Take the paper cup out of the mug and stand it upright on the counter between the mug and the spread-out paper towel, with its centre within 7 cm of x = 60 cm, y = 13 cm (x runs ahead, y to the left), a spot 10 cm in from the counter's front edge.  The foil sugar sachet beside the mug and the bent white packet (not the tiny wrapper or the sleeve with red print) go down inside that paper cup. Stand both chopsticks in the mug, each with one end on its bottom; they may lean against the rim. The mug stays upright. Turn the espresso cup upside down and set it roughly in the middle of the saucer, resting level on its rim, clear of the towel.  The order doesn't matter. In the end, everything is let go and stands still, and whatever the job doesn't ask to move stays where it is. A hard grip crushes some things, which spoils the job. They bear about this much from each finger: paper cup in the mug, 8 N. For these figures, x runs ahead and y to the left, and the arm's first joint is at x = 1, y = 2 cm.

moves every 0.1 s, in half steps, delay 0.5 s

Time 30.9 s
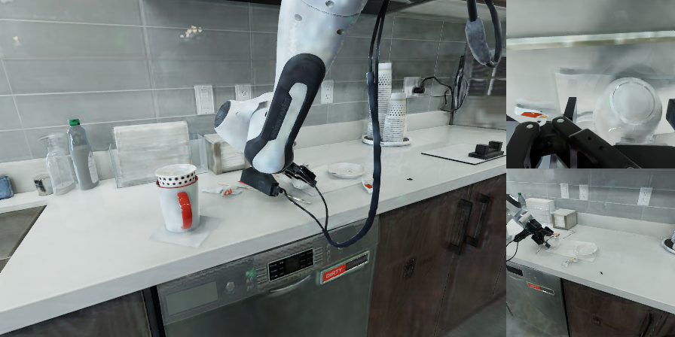C518 R537574436562565543443500582086e546463323

hold
hold
hold
hold
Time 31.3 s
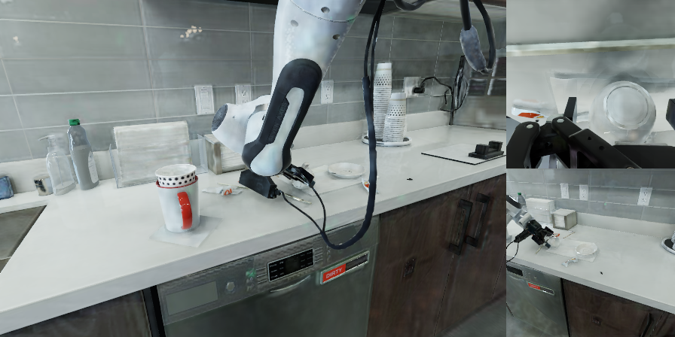C518 R536575437563564544443500582086e545464324

hold
hold
R503498497
R503498497
R501498499
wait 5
R503500497
R503500497
R503500497500500500460
R501500499500500500460
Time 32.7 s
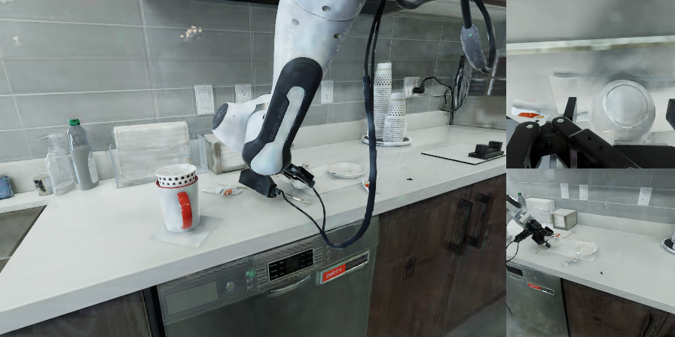C518 R536574437563564544443500582086e545464324

R500500497500500500461
R499500499500500500471
R499500499500500500480
R500500500500500500486
R500500500500500500486
R500500500500500500486
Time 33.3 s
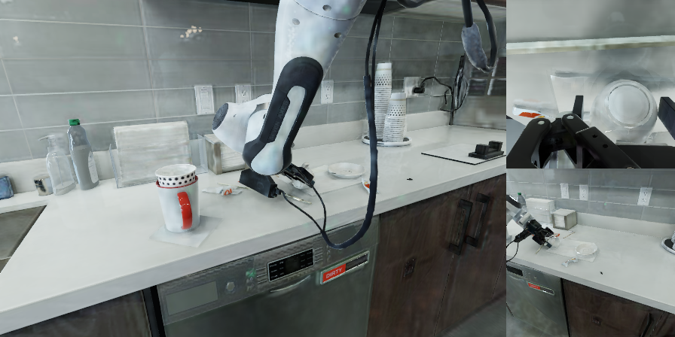C518 R537574437563564544443500582070e545463324

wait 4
R503472503
R508446506499500501490
R532420519485512525490
R556402530470522544490
R576408541460530565490
R583418551458532575490
R576438552462532582490
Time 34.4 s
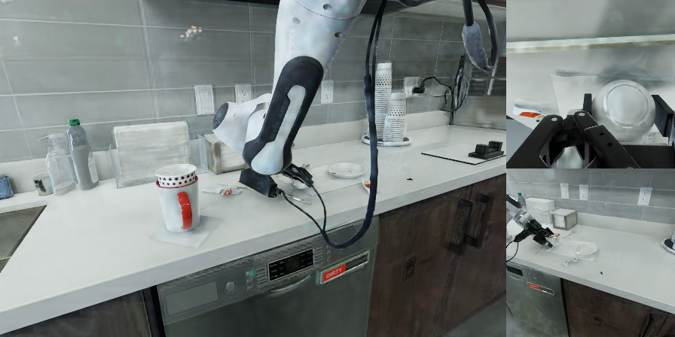C518 R537574437563564544443500582059e547462324

R566458550465532582490
R555478550469532584490
R549488553472532584490
R548496557477532587490
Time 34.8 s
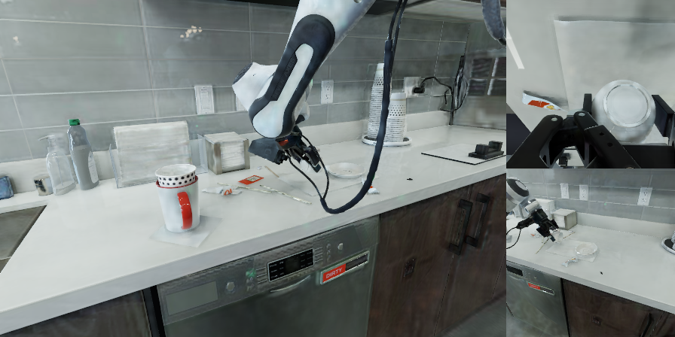C518 R544562440551581527453500588059e557456326

R552502564480532587490
R556512571484534589490
R558522577489534590490
R561538580496534589490
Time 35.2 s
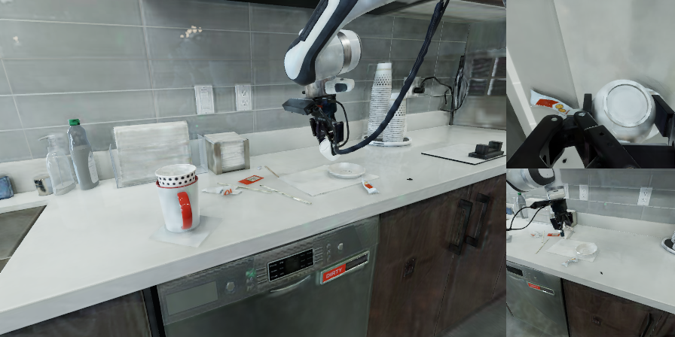C518 R558554446514599505471499596059e574451332

R562552581498532589490
R546570569500526571490
R532580560503518552490
R508564547502510531490
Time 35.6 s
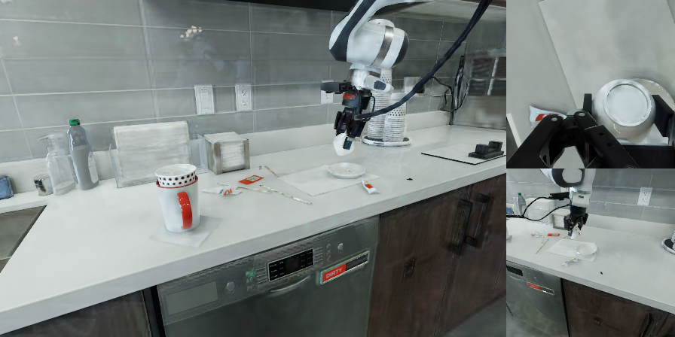C518 R567551451475597497487500599059e586453338

R492540538501504516490
R486516532500502508490
R489504527501502507490
R496504523500504506490
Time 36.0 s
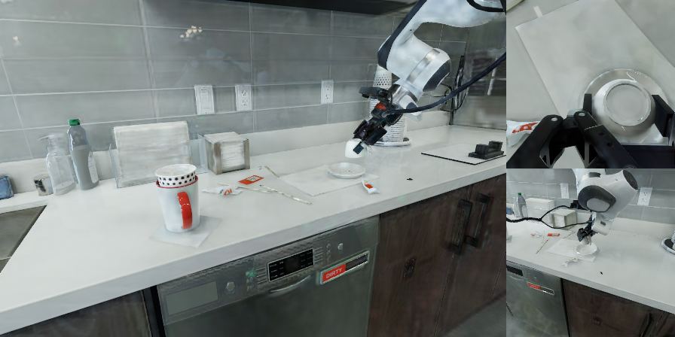C518 R579557459434575504506500600059e601462346

R501508518498504504490
R505512514
R507514510
R507510507
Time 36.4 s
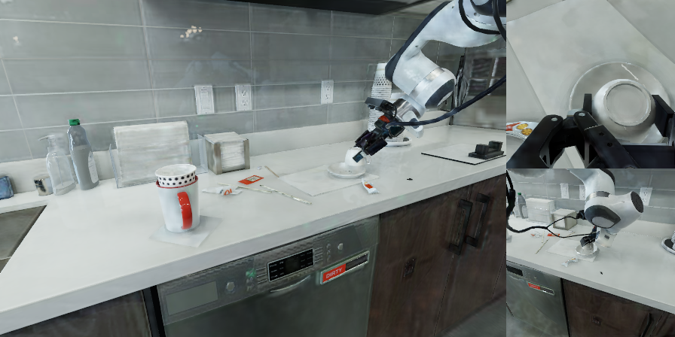C518 R579563461428570505508500600059e604468350

R504504504
hold
R497496500
R497496497
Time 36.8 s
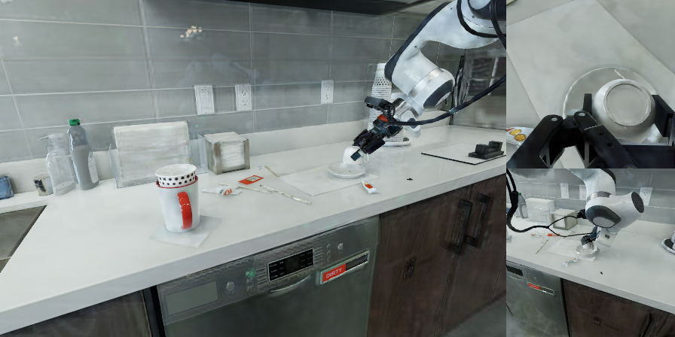C518 R578563463427568506508500600059e604469351

R497498497
R499500496
R499500496
R499500496
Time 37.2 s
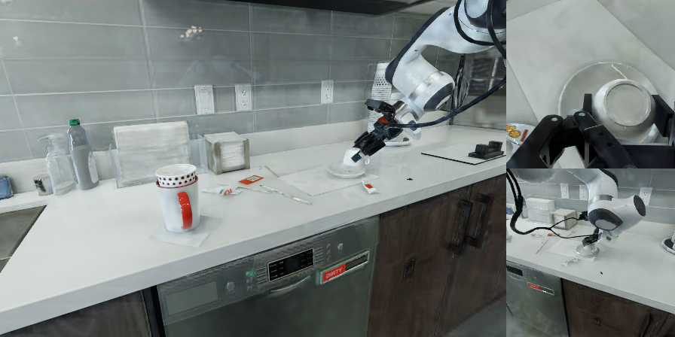C518 R579564464427568506509500600059e605471352

R500500497
R502498496
R502498496
R502498496
R502498496
R500498497
R499498496
R499498496
R499500496
R500500497
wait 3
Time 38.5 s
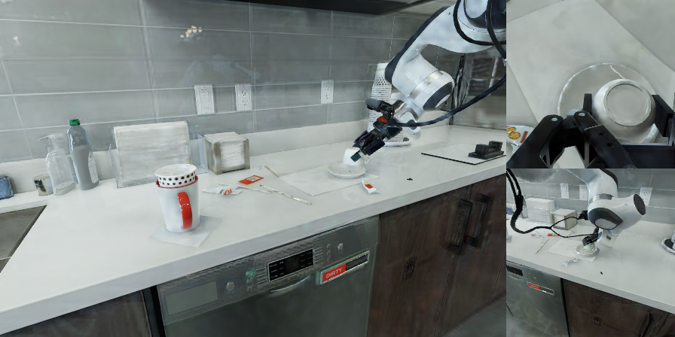C518 R579564464427568506509501600059e605471352

hold
R482506501
R467510503
R465510503
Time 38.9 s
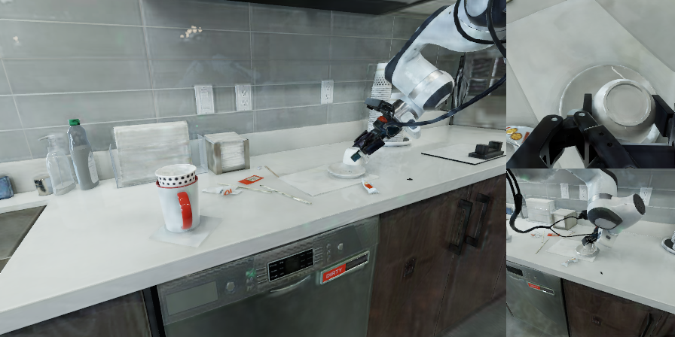C518 R579563464427568506509501600059e604471352

R470518506
R480524508
R488526508
R493526510
R493526512
R492528515
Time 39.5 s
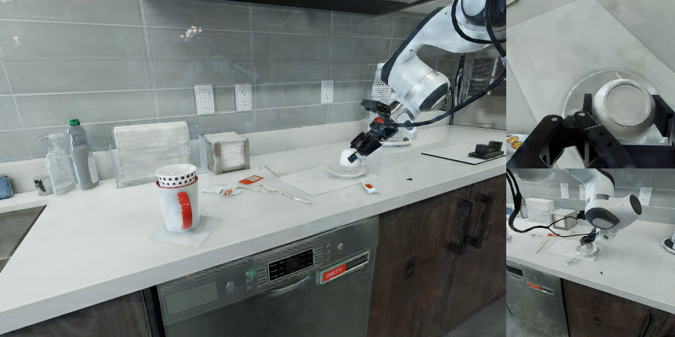C518 R575564463427568505508502600059e603471352

R489528518504502504490
R489530518506502503490
R491524520506502503490
R491520520506502503490
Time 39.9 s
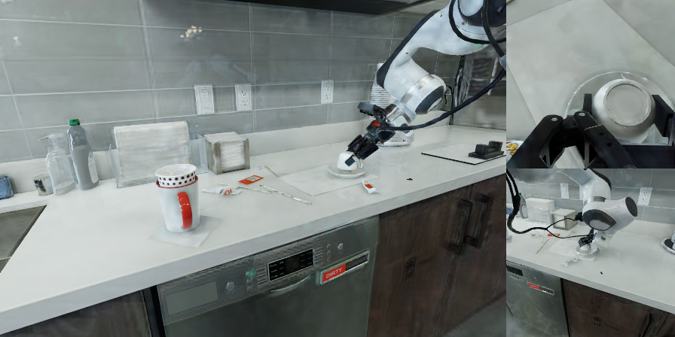C518 R573567462428569504508502600059e602471352

R492514521507500504526
R492512521507500504526
R494510520507500504525
R494512520507500504517
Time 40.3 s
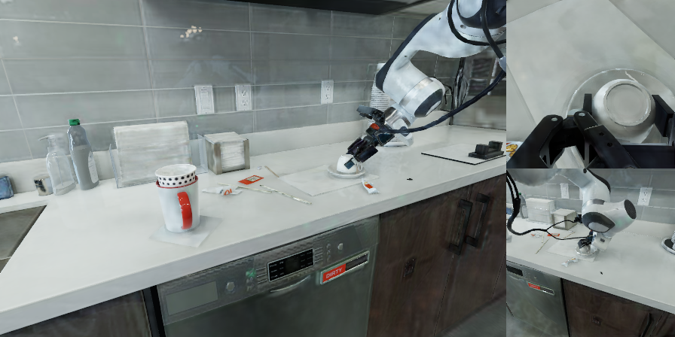C518 R573569462428569504509503600059e602471353

R498512518506500503508
R500510514
R502506511
R504500510
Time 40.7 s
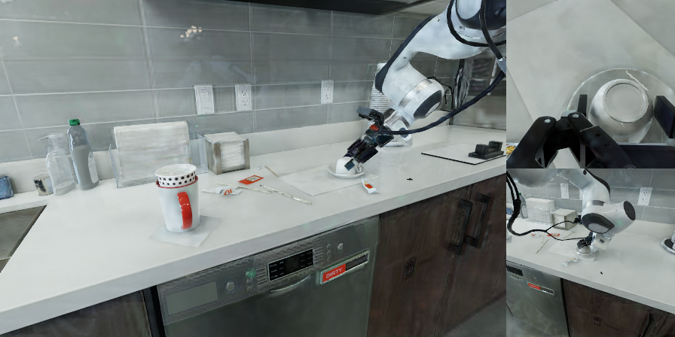C518 R573570462428569504509503600072e602472353

R503498506
R501496501
hold
R497498497
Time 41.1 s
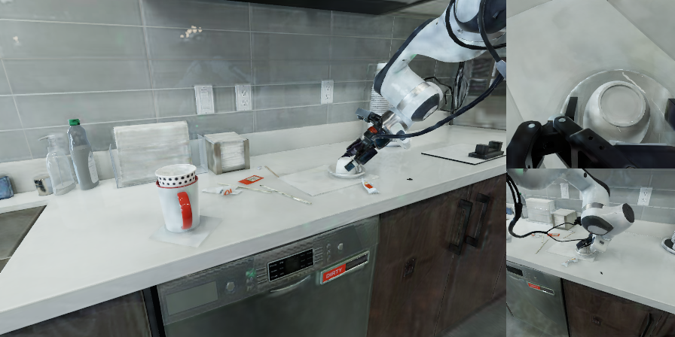C518 R572571463427568506509502600084e602473353

R499498496
R499500496
R499500496
R499500496
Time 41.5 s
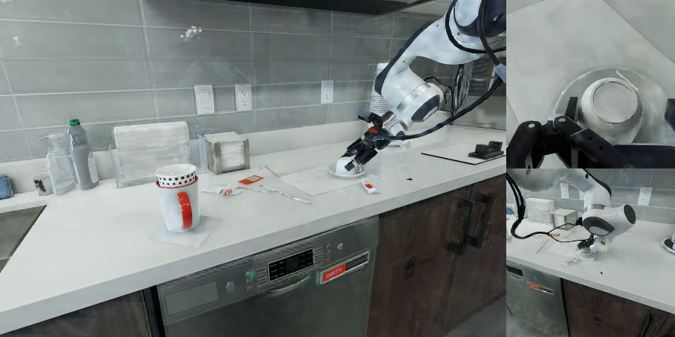C518 R572572465427568507509500600084e602474354

R499500496
R499500496
R499500496
R499500496
R499500496
R499500496
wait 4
R516474496
R531446495
R525410477499488493500
R514380462500474486500
R464382435501460477500
R416396417501452472500
R379422403502446468500
R359442393504442466500
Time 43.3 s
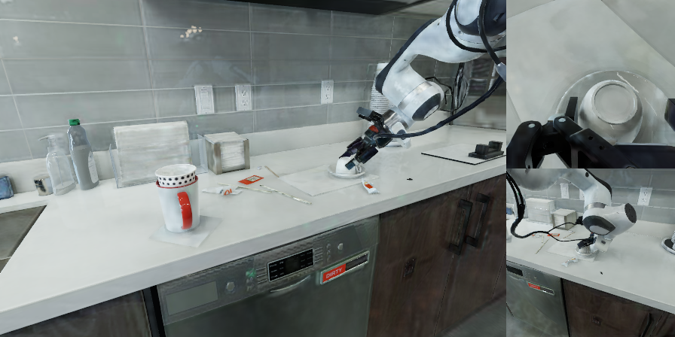C518 R573569464426567506508501600084e602473353

R357456388507440466464
R362460388511440468464
R368462391514438471466
R371462391518436472476
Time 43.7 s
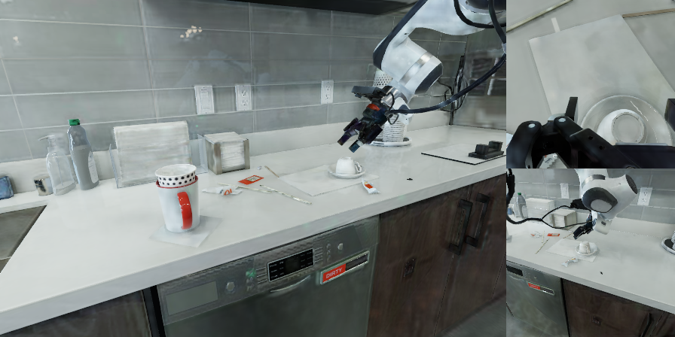C518 R568553456432573492487499599084e599465349

R372466392521434475485
R372468395523434475494
R372470398526432478500
R370474402528432480500
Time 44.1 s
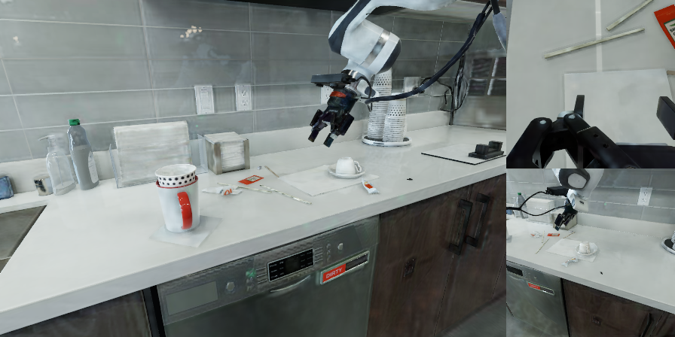C518 R546547443448582477460501592072e589459343

R369476406532432484500
R366480412532434487500
R364484416534434490500
R363486420534436493500
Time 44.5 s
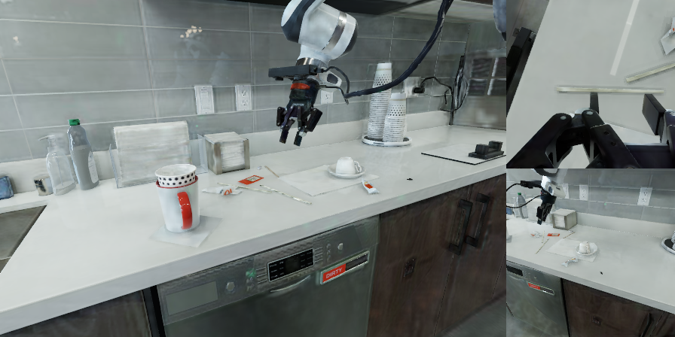C518 R520541425472591470430502571048e577453335

R360492420534438495500
R358496422533438500500
R358504425531442501500
R358514427530444502500
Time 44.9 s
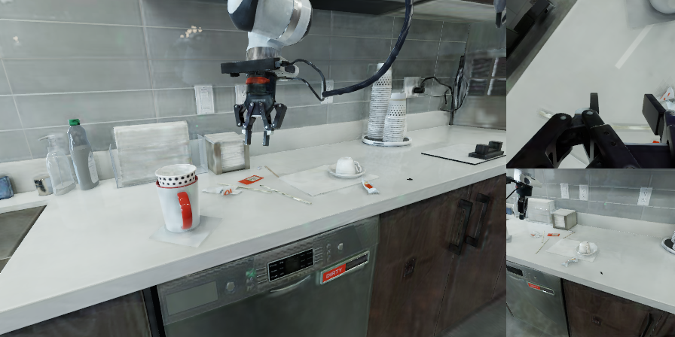C518 R498538410490596474410503544048e569450328

R386532448524456502500
R409548467517468503500
R445540494511482503500
R471526513507488504500
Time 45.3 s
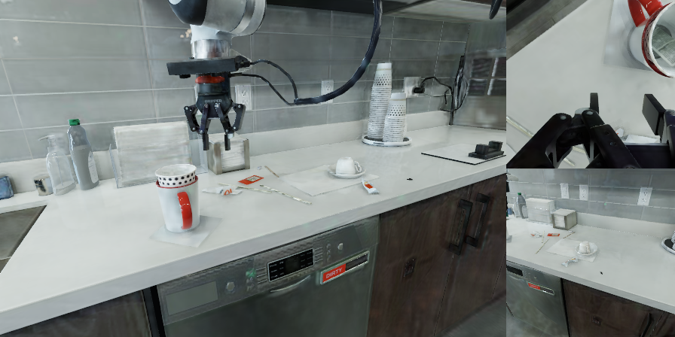C518 R475537395500599487401502515048e561450322

R484508521504492504500
R488498519505494506500
R488494519505494506500
R487494518505494506500
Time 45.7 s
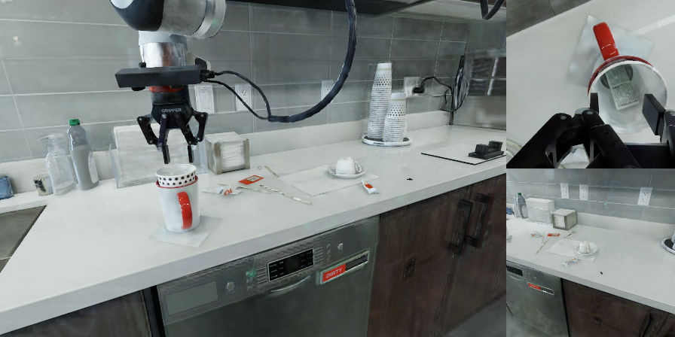C518 R459541383502600497400502495048e555451318

R491496514503496503500
R494496508
R496498507
R497502503
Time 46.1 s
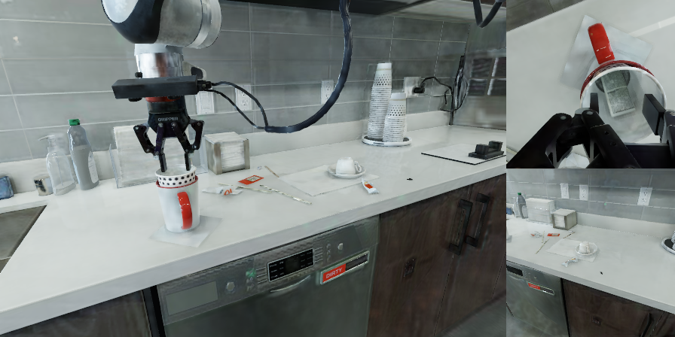C518 R458544383502600497400502493048e554453319

R499504501
R497504500
hold
hold
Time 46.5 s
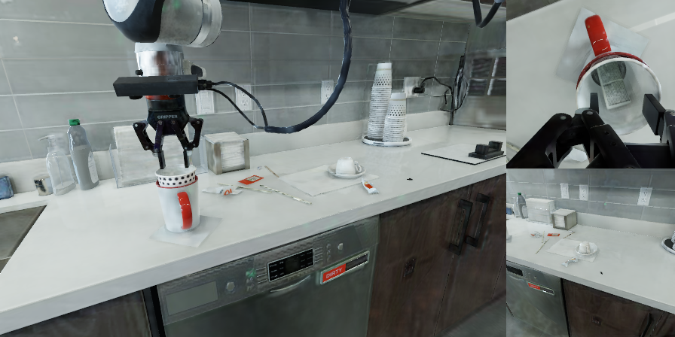C518 R457543385500600499400500492048e554453319

hold
hold
hold
R502500496
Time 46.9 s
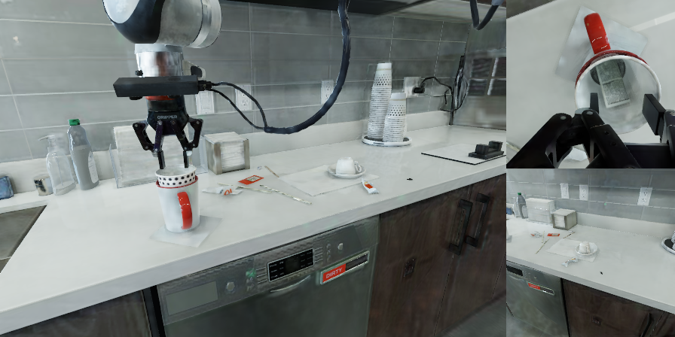C518 R456543386500600499400500491048e553453319

R502500496
R503500497
R502500496
R503500497
R503500497
R503500497
R503500497
R504504496
R504510496
R504514493
R504518493
R504520493
R502520496
R501520499
R500520500
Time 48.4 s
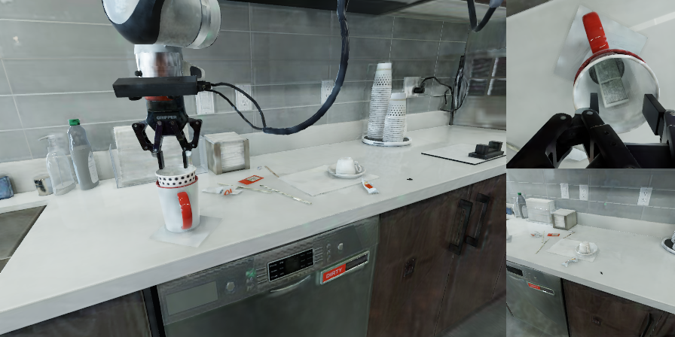C518 R456543386500600499400500491048e553454320

R499522501
R497522503
R497522503
R497522503
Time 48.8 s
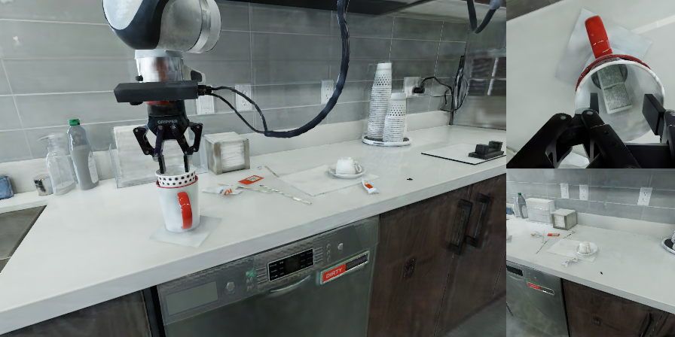C518 R457546385501600498400501491048e553454320

R497522503506500503500
R497522503506500503500
R497522503
R497522503
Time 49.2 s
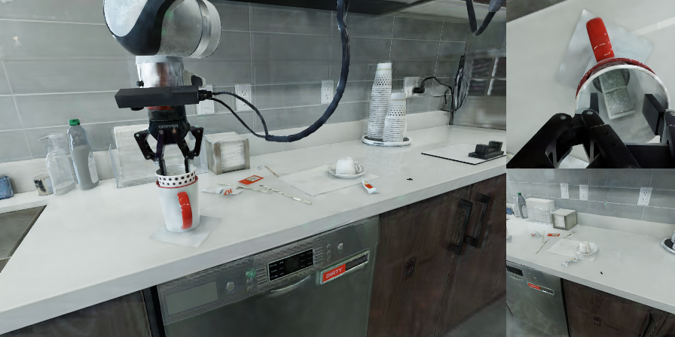C518 R457548384502600497400502491048e552454320

R497522503
R497524503
R497522503
R497520503
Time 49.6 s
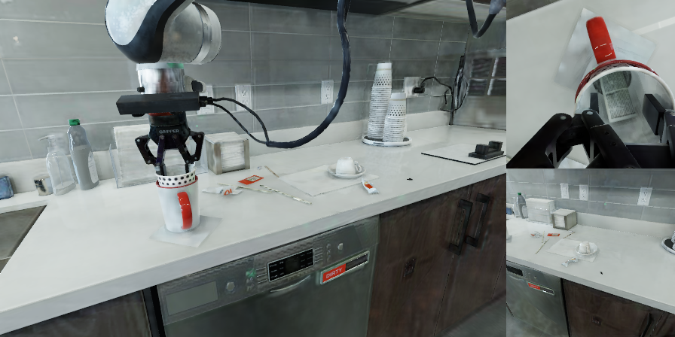C518 R457551384502600498400502490048e552455320

R497520503
R497518503
R499516501
R500500500500500500500
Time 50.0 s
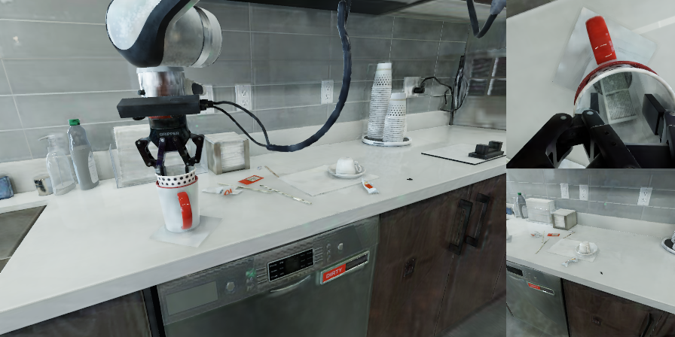C518 R457552385502600498400501490047e552455320

hold
hold
hold
R500462500
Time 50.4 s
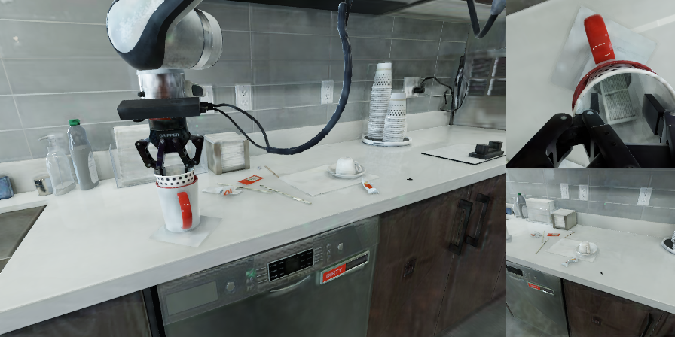C518 R456552385501600499400501490047e552455320

R500424500
R500382500
R503348497
R514330498
R526326498
R551364505
R570402511
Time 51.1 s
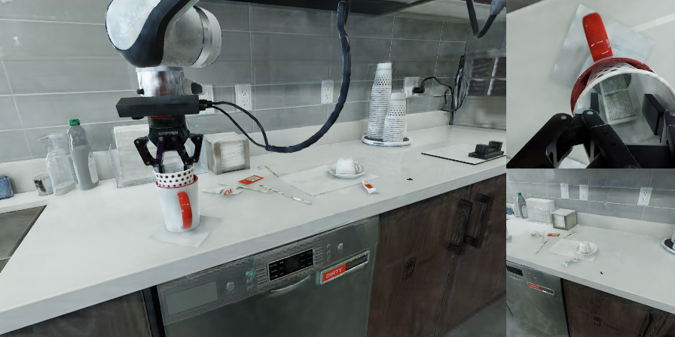C518 R456550385500600499400500490047e552454320

R586434516
R596470517493498501500
R603496513493498501500
R606514508494498503500
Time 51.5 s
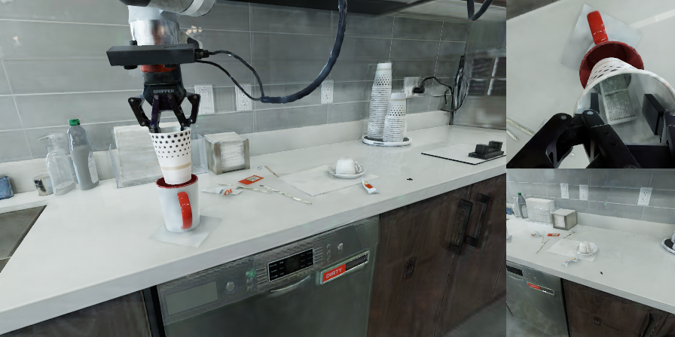C518 R457528386501600501400501491047e555451318

R578510501
R572520498497498506500
R569526498498498504500
R578536501500496506500
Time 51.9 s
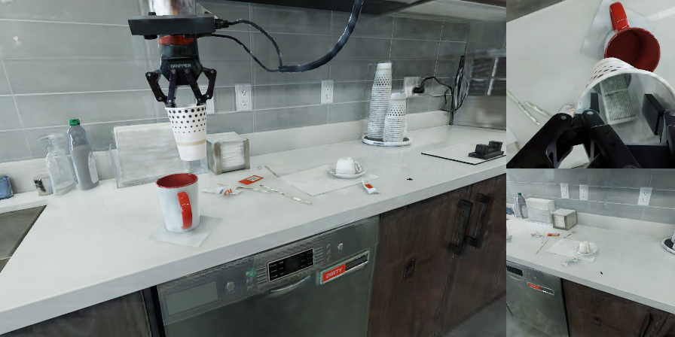C518 R467519391502600501400502491047e560447316

R562526499498498507500
R562532499498498507500
R561538501498498507500
R565548502498498507500
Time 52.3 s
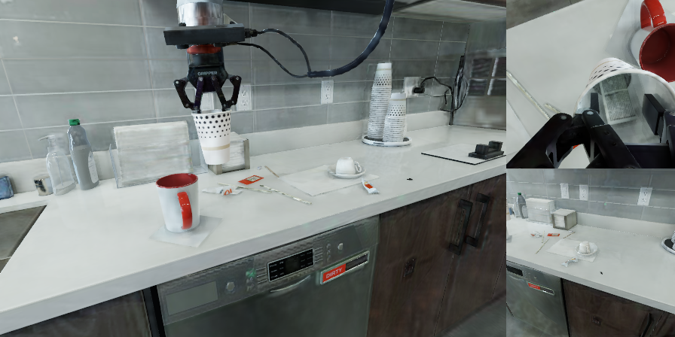C518 R479524394503600500400503491047e565444314

R551534499498498507500
R547540497498498507500
R542546499501498507500
R542552499501498507500
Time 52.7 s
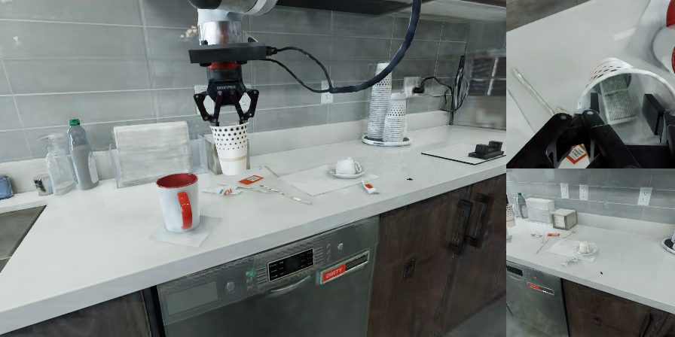C518 R488531397503600500400503491047e569442313

R537540498500498506500
R530536497500498506500
R520530498500498506500
R511528498500498506500
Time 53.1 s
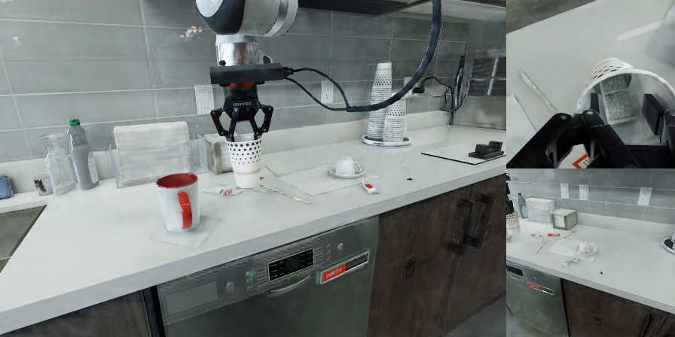C518 R494539398503600499400503491047e571441313

R508526500500498506500
R506522503500498506500
R504518504500500506500
R504514504500500506500
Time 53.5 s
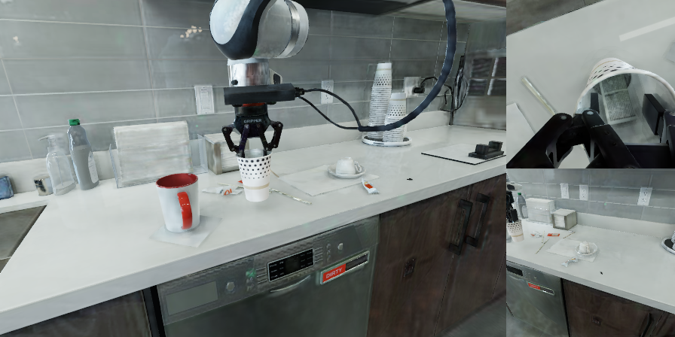C518 R500549399503600500400503491047e571441314

R503512506500500506500
R503510506
R503510506
R501506504
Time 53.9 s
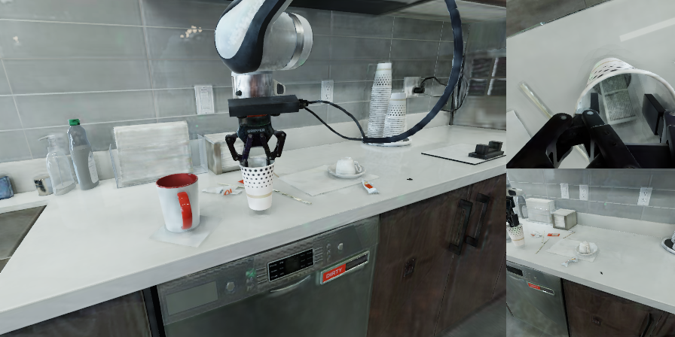C518 R501554398503600500401503490047e571441314

R501500504
R498496504
R498494504500498506491
R498494504500498506491
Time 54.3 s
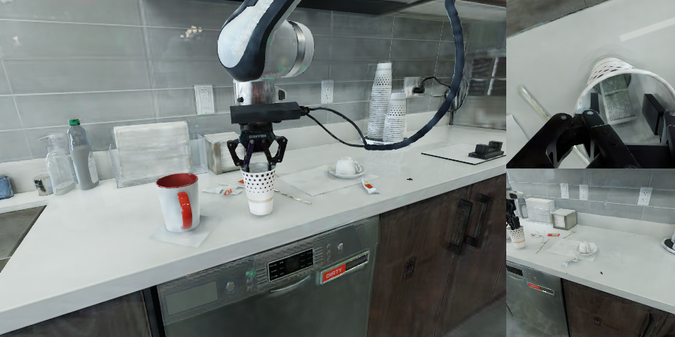C518 R502557398503600500400502491047e571442315

R500494503498498504492
R500494500
R500494497
R500500500
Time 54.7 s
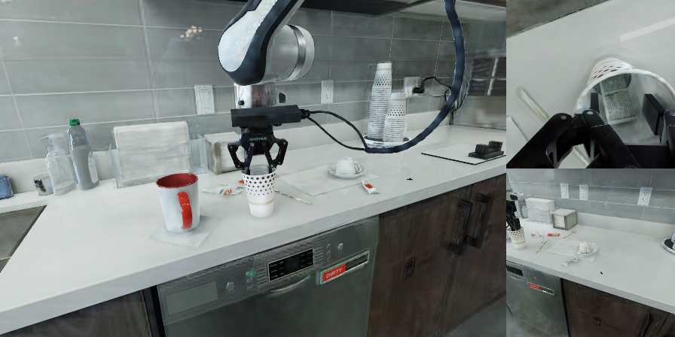C518 R502558398502600500400502491046e571442315

hold
hold
hold
hold
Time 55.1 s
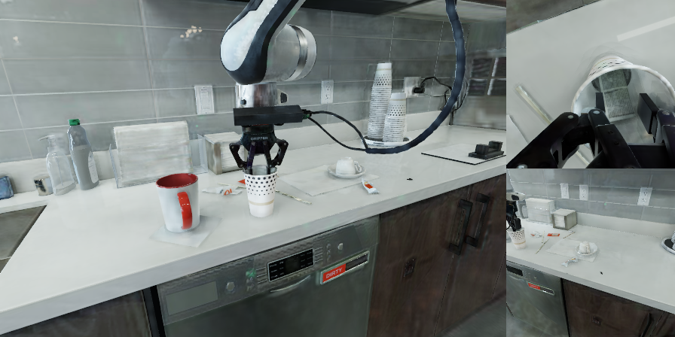C518 R502558399501600500401501490038e571442316

hold
R499472499
R500444500
R520404509496502498500
R543372517489506497500
R587380537480508497520
R620402555477510496520
R645444570475512496518
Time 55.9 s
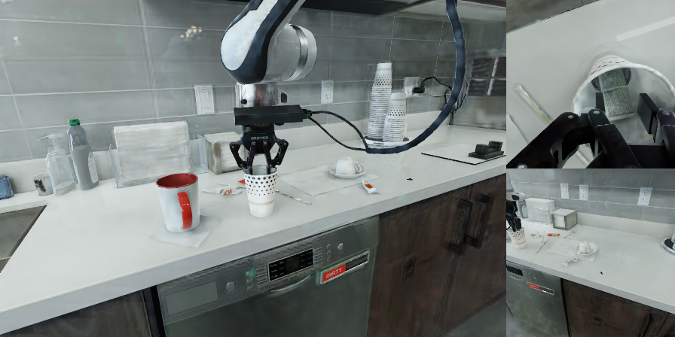C518 R502558400500600500401500490038e571442315

R653474576472512496509
R650500576469512496500
R645514578469512496500
R639528581468512498500
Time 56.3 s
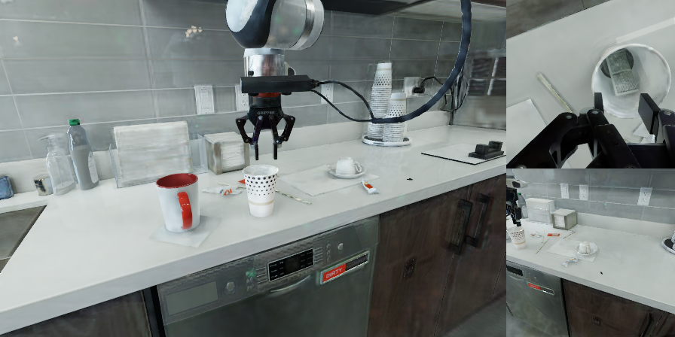C518 R509543403500600496400499492045e575439313

R637534582468512498500
R636544584469512499500
R634550585470512498500
R633560584470512498500
